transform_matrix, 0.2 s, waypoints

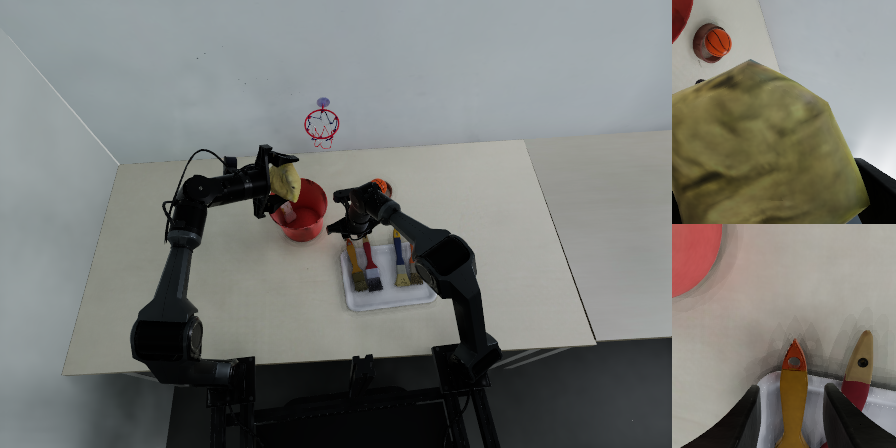R 367 -40 84, 4 15 -99, 22 -97 -13, 35. L 382 108 361, 47 -73 -49, 52 -22 82, 85. Camera -118 12 1071, 47 -1 -88, -5 -100 -2
right matrix: 0.975 0.218 0.044 0.367 0.210 -0.967 0.147 -0.040 0.075 -0.134 -0.988 0.084; gripper: 0.035
left matrix: 0.709 0.525 0.472 0.382 0.647 -0.218 -0.730 0.108 -0.281 0.823 -0.494 0.361; gripper: 0.085

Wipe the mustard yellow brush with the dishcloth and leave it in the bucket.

right matrix: 0.979 0.203 0.014 0.364 0.199 -0.969 0.147 -0.042 0.044 -0.141 -0.989 0.081
left matrix: 0.712 0.532 0.459 0.383 0.641 -0.223 -0.735 0.107 -0.288 0.817 -0.499 0.359; gripper: 0.070
